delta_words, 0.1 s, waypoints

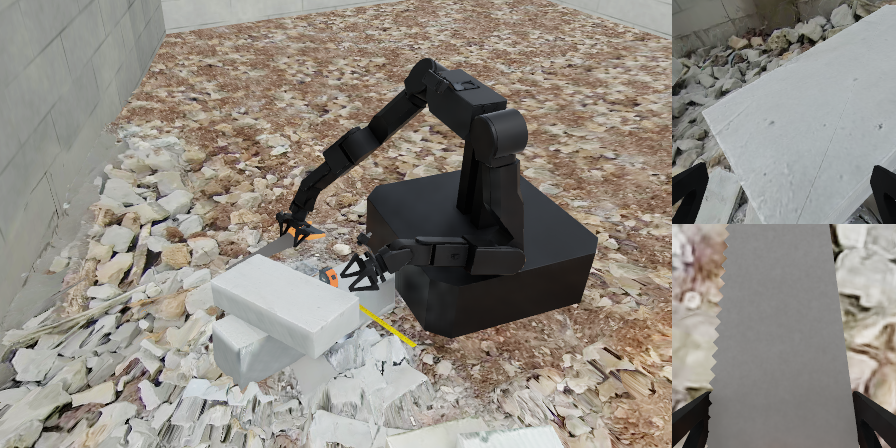R -182 1361 1881, -37 87 -31, -65 0 76, 83. L 35 1066 1278, -88 35 -32, -22 31 93, 99. Camera 1375, 0 56 83, 100 0 0

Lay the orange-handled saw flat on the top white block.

R up 9 near 1 tipaway 0 close 41 L right 0
